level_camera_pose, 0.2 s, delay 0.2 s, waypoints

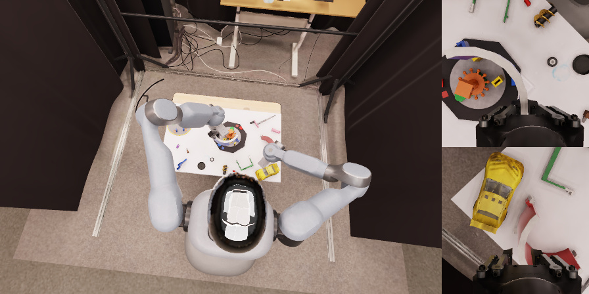R 333 1288 376, 24 94 24, -71 0 70, 30. L -17 1258 477, 0 100 0, -79 0 -62, 12. Camera 1400, 1 95 31, 100 -1 0
R583822344524594524429500570030 L496815369500600500421500438012

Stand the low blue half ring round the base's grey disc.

L501815367500600500432500427000
